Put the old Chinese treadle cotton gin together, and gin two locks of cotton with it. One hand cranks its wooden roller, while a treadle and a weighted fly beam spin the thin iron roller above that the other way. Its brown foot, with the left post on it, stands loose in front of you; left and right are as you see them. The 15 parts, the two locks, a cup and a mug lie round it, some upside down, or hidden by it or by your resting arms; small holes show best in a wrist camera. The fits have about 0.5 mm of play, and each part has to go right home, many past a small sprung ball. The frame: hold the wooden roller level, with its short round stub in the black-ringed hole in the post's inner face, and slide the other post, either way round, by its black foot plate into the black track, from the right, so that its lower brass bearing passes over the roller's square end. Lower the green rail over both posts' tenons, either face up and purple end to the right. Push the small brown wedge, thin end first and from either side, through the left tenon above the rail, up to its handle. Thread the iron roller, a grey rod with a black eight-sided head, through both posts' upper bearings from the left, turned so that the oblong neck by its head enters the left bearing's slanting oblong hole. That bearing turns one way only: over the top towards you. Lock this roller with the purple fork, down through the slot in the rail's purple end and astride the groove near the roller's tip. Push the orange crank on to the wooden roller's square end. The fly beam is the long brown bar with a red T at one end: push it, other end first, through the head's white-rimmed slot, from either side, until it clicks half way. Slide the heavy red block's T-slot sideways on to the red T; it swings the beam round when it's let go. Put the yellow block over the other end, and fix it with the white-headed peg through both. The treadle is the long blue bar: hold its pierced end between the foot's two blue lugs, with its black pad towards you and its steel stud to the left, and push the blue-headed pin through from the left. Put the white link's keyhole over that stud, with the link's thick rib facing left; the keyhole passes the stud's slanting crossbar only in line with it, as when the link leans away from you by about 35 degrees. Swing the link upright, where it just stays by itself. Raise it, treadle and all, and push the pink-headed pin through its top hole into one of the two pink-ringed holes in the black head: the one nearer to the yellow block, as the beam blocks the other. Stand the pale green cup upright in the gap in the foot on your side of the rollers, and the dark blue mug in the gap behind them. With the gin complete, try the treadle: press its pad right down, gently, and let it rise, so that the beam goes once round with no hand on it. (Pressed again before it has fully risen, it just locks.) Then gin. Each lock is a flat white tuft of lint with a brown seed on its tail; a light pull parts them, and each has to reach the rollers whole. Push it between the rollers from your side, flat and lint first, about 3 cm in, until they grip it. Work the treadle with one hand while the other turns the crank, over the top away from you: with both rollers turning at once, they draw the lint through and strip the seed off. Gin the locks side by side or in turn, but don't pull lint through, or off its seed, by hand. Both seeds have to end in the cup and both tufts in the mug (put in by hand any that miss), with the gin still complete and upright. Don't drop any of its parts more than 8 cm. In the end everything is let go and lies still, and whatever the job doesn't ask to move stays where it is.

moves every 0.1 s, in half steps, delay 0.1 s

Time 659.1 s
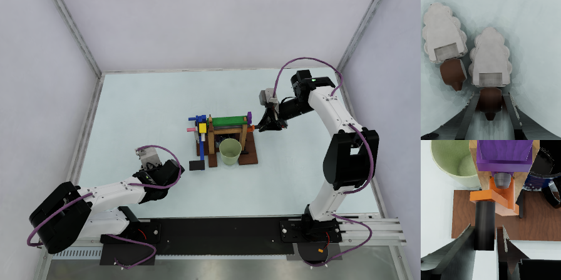C560 R535700377415552493492500600012 L439741355469562573592501538014

L506500499498502500487
hold
L504500501
L504500499
L504500499
hold
L504500499
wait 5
L502482500
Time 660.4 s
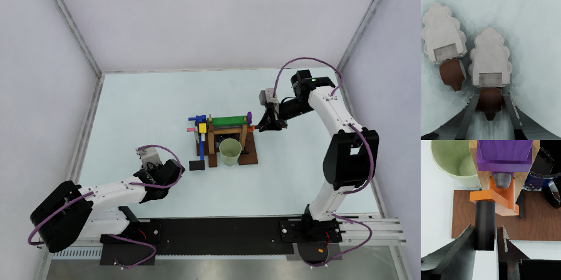C560 R535700377415552493492500600012 L439741355469562572592501538014

L502464500
L504446501
L504436501
L508438499502502502490
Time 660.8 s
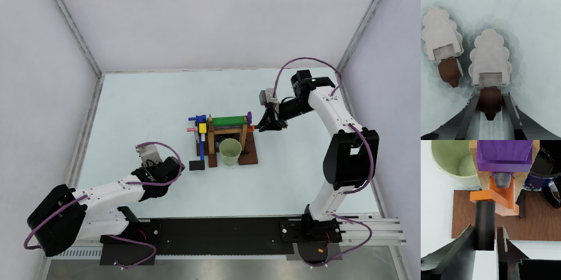C560 R535700377415552493492500600012 L441734356471563572593499537014

L511444492
L530440488501504504490
L546432487501506504490
L573422486503510504490
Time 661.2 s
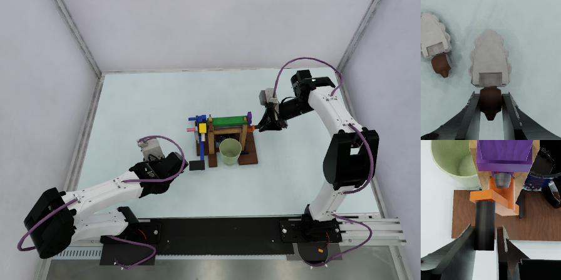C560 R535700377415552493492500600012 L446727355475564573594499533014

L587420484505510507490
L595422486510510508490
L599422494512508508490
L596428504514506508490
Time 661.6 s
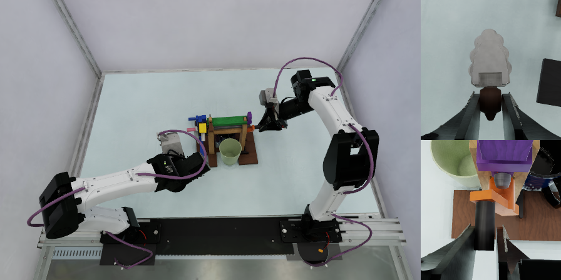C560 R535700377415552493492500600012 L468714352485565574598499520014

L598428514516508507490
L602438522516508507490
L605446527516510507490
L611458536515510505490
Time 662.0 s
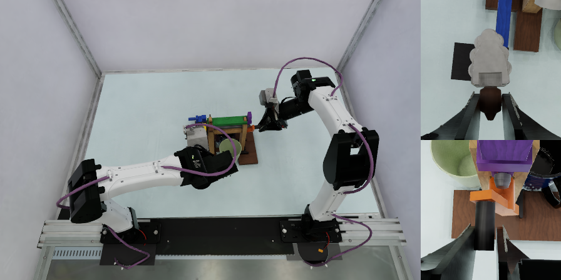C560 R535700377415552493492500600012 L488705353491564577599498513014

L614468542516512507490
L600476557516510507490
L586482569516510507490
L552482572515506505490
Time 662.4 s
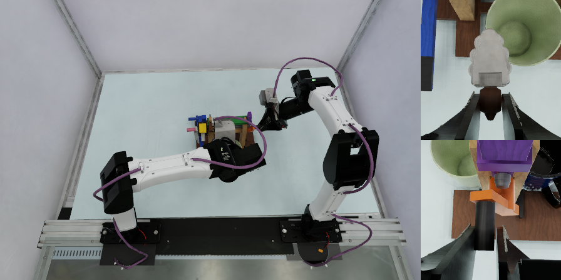C560 R535700377415552493492500600012 L507704358495563578600500506014

L526478574515504503490
L505478558514500501490
L501478540512500500490
L504482524512500498490
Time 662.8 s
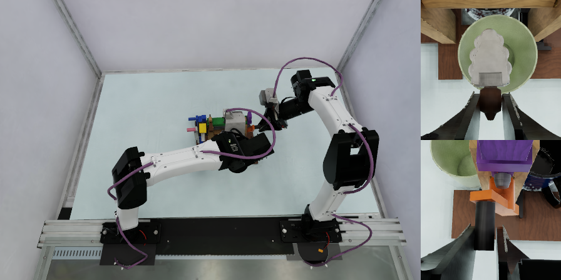C560 R535700377415552493492500600012 L510703365495561579600502504014

L505482517510498498490
L503484518510498498490
L503484516510498498490
L501488514510498498490
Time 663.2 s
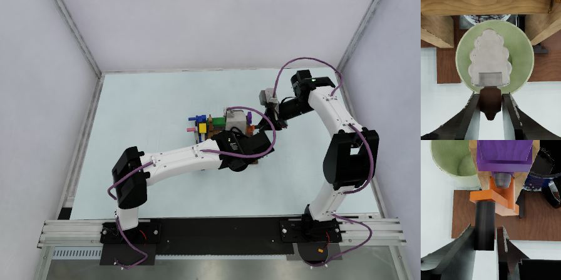C560 R535700377415552493492500600012 L510703366497561579600501503014

L498490513508496499490
L496492511506496501490
L495496507
L497498505
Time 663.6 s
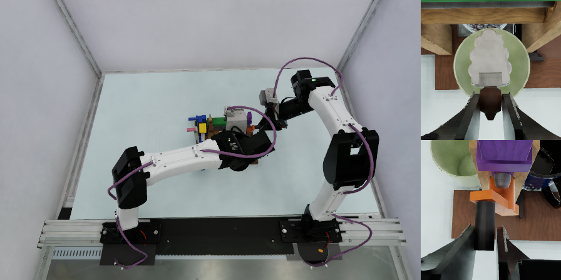C560 R535700377415552493492500600012 L511701367496558581600501504014

hold
hold
hold
hold
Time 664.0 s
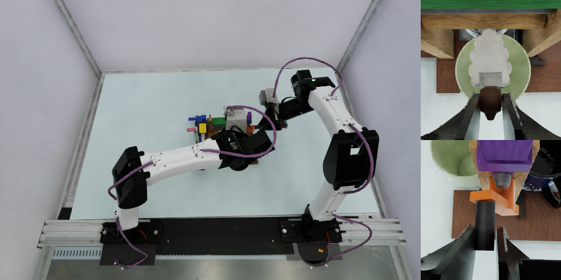C560 R535700377415552493492500600012 L511701368496557582600501505014

hold
hold
hold
hold
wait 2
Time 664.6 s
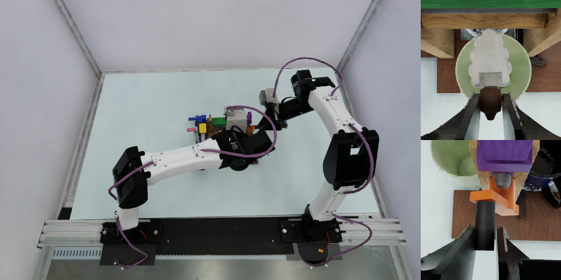C560 R535700377415552493492500600012 L510701367495557582600501505014

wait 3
L499500506
L500498512
L499498518
L502498522
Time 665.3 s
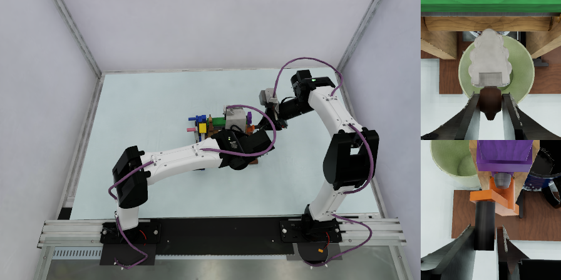C560 R535700377415552493492500600012 L509701369494557582600502506014

L504498522
L508498521
L512498520499506496490
L514498522499506496490
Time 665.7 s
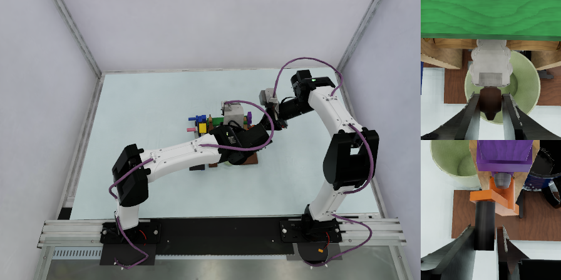C560 R535700377415552493492500600012 L508700372492557582600503508014

L514498520499506496490
L514498520499506496490
L515498516499506494490
L515496517499506494490
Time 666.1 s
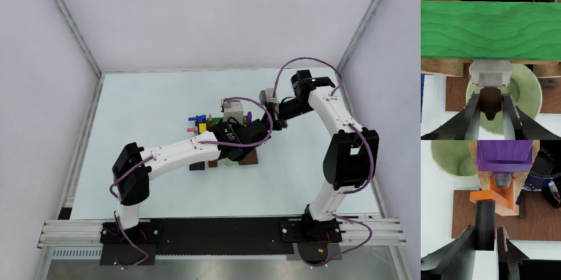C560 R535700377415552493492500600012 L507701375492557582600504507014

L516494519501504494490
L516492521501504494490
L515494517501504494490
L515492514502504491490
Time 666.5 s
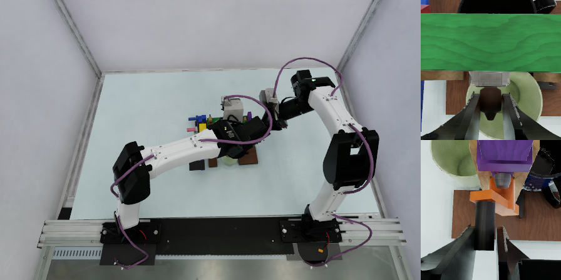C560 R535700377415552493492500600012 L507701376492558581600504507014

L516492509502504491490
L516492507502504491490
L516492507502504491490
L516492507502504491490
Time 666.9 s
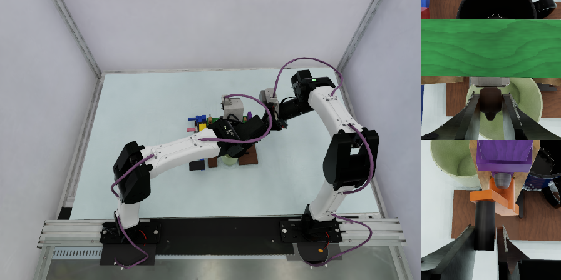C560 R535700377415552493492500600012 L507701377493558581600504506014

L513492506502502491490
L511494504503502493490
L507494503
L504494501
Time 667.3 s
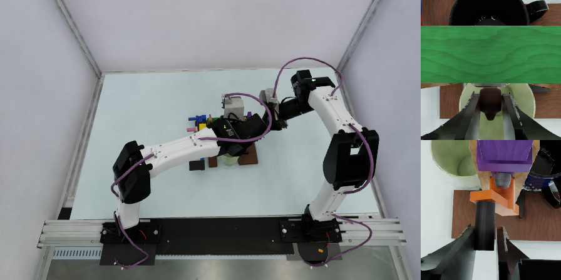C560 R535700377415552493492500600012 L509701378495558581600501505014

L502494500
L500494500
L500494500
L498494500
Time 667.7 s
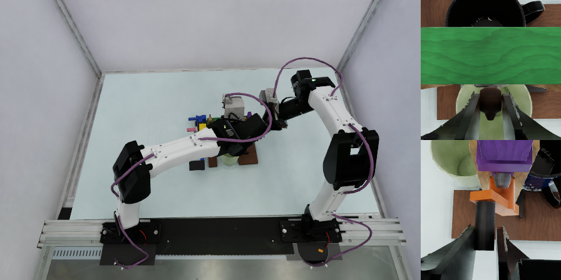C560 R535700377415552493492500600012 L510701378496558581600501505014

L498496498
L498496498
L498496498
L496494499
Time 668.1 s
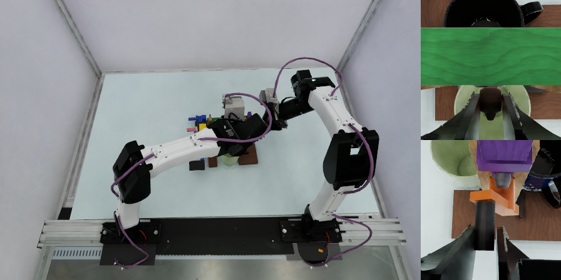C560 R535700377415552493492500600012 L510701378496558581600500505014

L496494499
L497494496500500502514
L497496496500500502513
L498494498500500502511
L495498497
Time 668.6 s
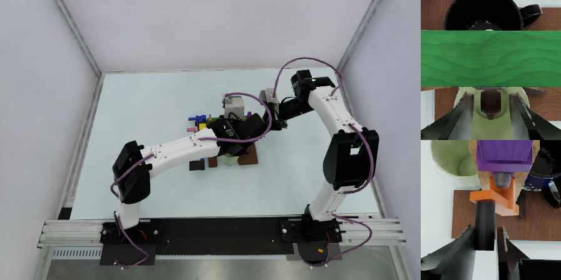C560 R535700377415552493492500600012 L510700378496557582600499505026

L497488486
L499472474
L498454468
L501446459
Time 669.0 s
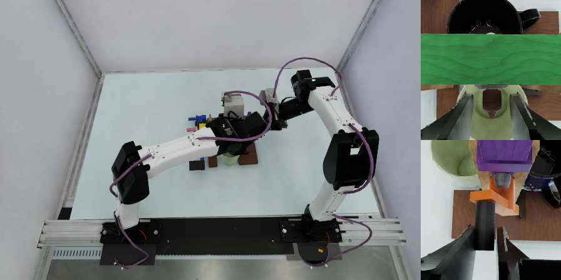C560 R535700377415552493492500600012 L510695377497556583600498505026

L496450454494500503500
L491456453491498504500
L489480449483498497500
L488498445475496488500
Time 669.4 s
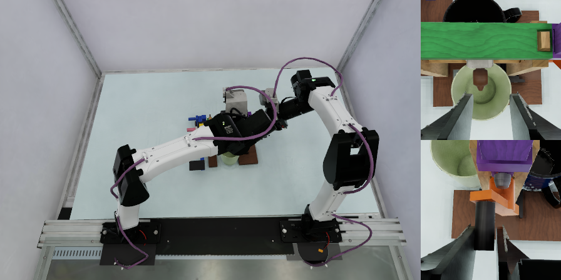C560 R535700377415552493492500600012 L512684372500556583600494505026

L484536444469498477493
L483558440464500468493
L475568433463502464487
L485562432466504460491
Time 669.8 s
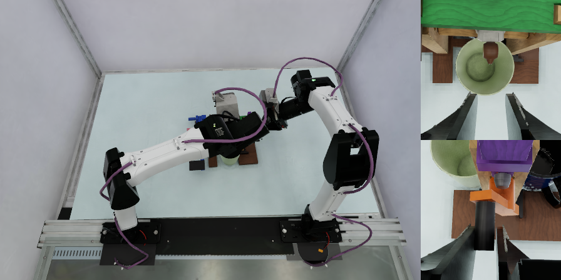C560 R535700377415552493492500600012 L507688364504563577598484507017

L484558438468504457491
L477556441468502459500
L467554453466502460490
L460552461466504460493
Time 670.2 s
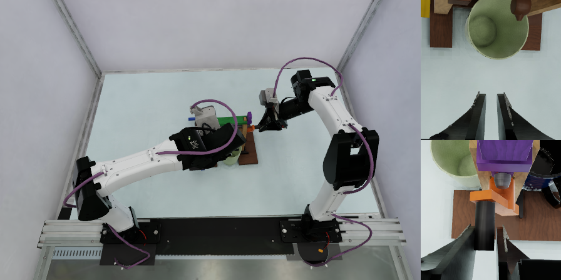C560 R535700377415552493492500600012 L499694356516569570594468510002

L459548475469506463500
L464546482471508467500
L474540493476512470500
L479542496479514473500
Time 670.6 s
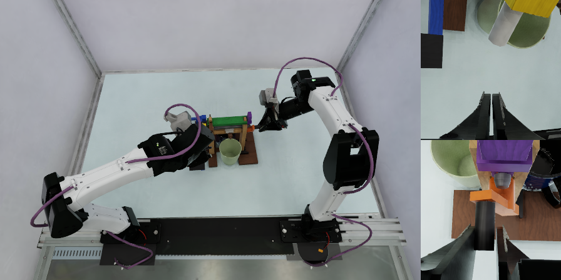C560 R535700377415552493492500600012 L488698355526572565586453518000

L480548500483518475500
L482550501485520476500
L490556502490522479500
L498558500492522481500
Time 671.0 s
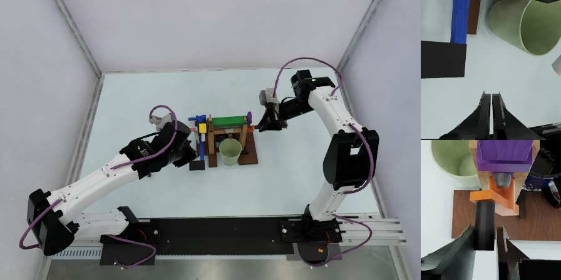C560 R535700377415552493492500600012 L480703358533571562581445520000

L508564497495522485500
L511568496495520487500
L517560495496518489500
L519552494496516491500
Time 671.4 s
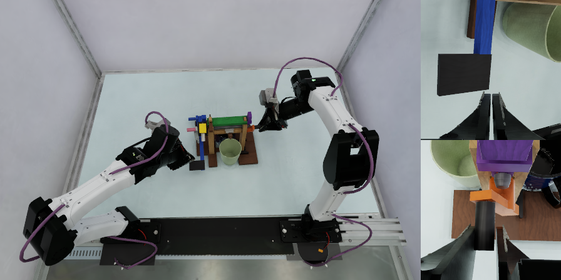C560 R535700377415552493492500600012 L478711358537570561579442518000

L521534494496514491500
L521522494497514492500
L519516492495512495500
L517516491493512495500
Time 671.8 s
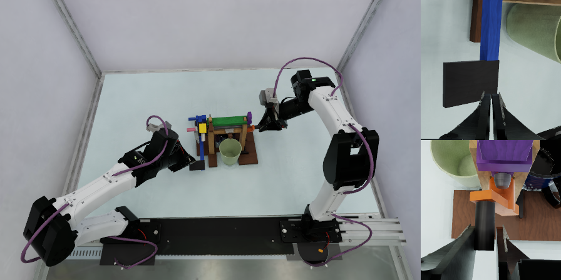C560 R535700377415552493492500600012 L478714359540568561578440515000

L514520489493510497500
L512522488491510498500
L510522488492510499500
L508518490492508499500
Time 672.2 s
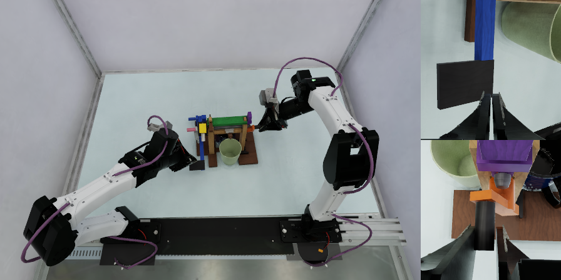C560 R535700377415552493492500600012 L480716358543568559578439514000

L505510493496504499500
L502502498
hold
hold
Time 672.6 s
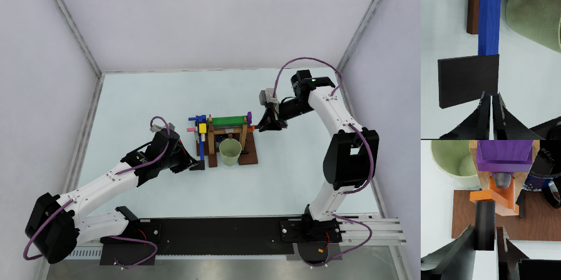C560 R535700377415552493492500600012 L480717357544569557578439514000

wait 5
R500494512504500501490 L500510502
R500488524507500503490 L500524500
R502490534508500501490 L500536500
R502492544506500501490 L500542502
R501498549 L503540504
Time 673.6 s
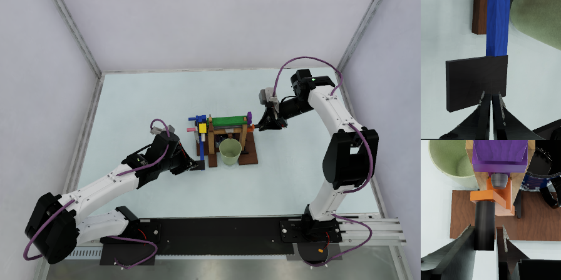C560 R535700378415552493492500600012 L480721356544569557578439514000

R504504552506500499490 L505540507
R504514552508500499490 L503542506
R504522554508500499490 L500550502
R504530552510500498490 L498556498
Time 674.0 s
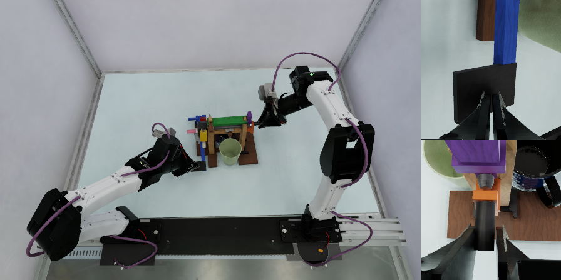C560 R535700381415552491492503600012 L481725358546567558576437512000

R503540550508500497490 L496560499497500505500
R504548544508500497490 L495568497495500505500
R504556542508500497490 L493572497495500505500
R505560536505500495490 L493568497497500505500
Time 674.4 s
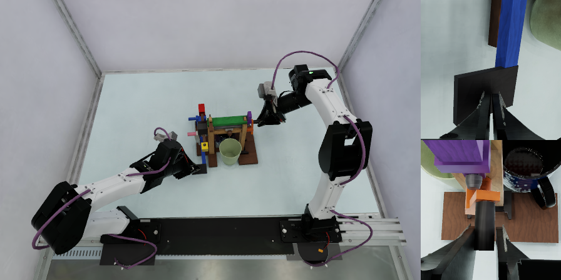C560 R535700383414551492492503600012 L481733358546567558576437513000

R505566529503500495490 L495560497
R505570526 L497542494
R506572521499500494490 L497528494
R505570517499498492490 L497518494
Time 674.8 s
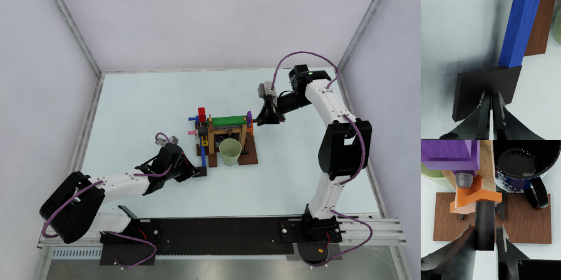C560 R534701384414550493493501600012 L481738358546567558576437513000

R506570513497498492490 L495516495497500505500
R508570511496500491490 L491522494496498509500
R508574509496500491490 L488524492494498509500
R507572507496500491490 L488492492496498509500
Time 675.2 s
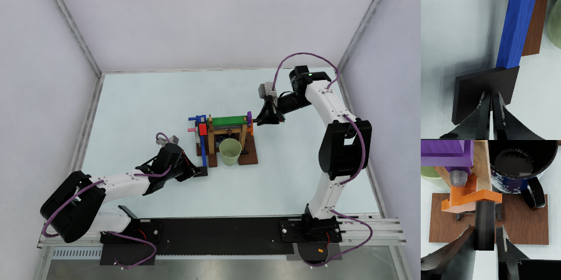C560 R534703385413549494493500600012 L482738358548566558575435512000

R509572502494498489490 L488462492496498509500
R508568499494498487490 L488434490496498509500
R508566497492498487490 L495426495497500505500
R509568494492498487490 L500420500
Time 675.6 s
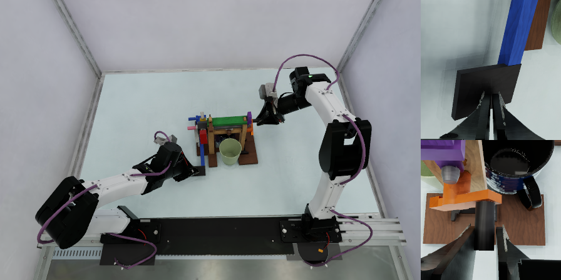C560 R535704386412548495493498600012 L480732358545568558577438514000

R509568492492498487490 L500432498
R508568490490498488490 L499444492
R508566488490498488490 L501446494
R508564486489498486490 L501448496
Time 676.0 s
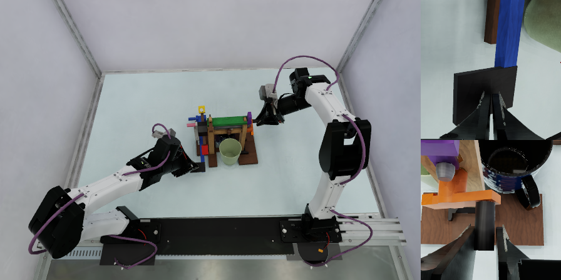C560 R535705386412548495493497600012 L480726358544569557578439514000

R507562484489498486490 L502452500
R509560482487498486490 L504454499
R509560482487498486490 L504454501
R509558480487498486490 L504454499
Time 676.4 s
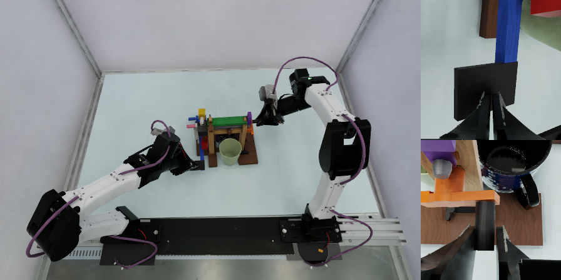C560 R535706386412548496494497600012 L480722357543570556578440515000

R508558478488498488490 L504460501
R507558474490498488490 L507462503505502495500
R507554474492498489490 L509462506505502495500
R507548474492498489490 L511462506507502495500
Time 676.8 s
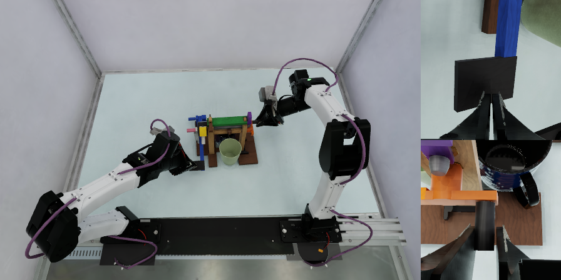C560 R535707386412547496494496600012 L479722356542572555579441516000

R507542474490498490490 L511462506507502495500
R507540474488498488490 L512462508507502493500
R507540474488498488490 L510466508507502495500
R507542474488498488490 L507478505505502495500
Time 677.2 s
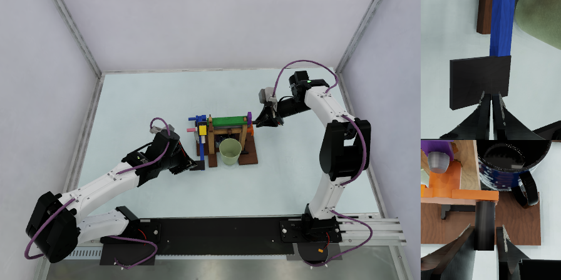C560 R535708386412547497493494600012 L480718357544570557578439515000

R507538474488498488490 L504492499
R508532476488498488490
R507520480488500490490 L502504498
R504510487491500496490 L502504498
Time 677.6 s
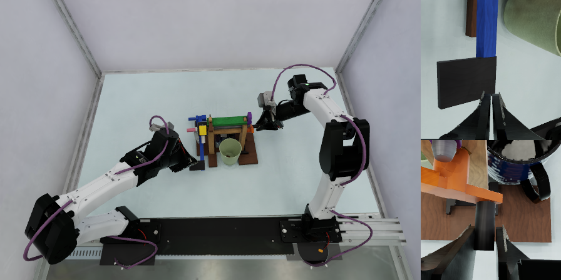C560 R535712384414551495492497600012 L480716358544569557578439514000

L502504498
R501496506 L502504498
R500494512 L502504498
R499494514 L502504498
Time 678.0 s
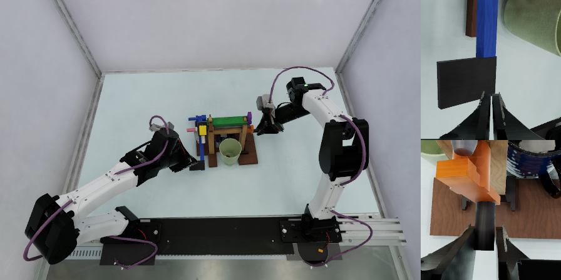C560 R536714381415553492492502600012 L480716358544569557578439514000

R499492514505502503490 L500504498
R499492514507502503490
R499492514507500503490
R496492513507500503490
R496492513505500503490
R496492513505500503490 L484502499498490509500
R496492513505500503490 L465502500495482517500
R496494511 L443502500493470526500
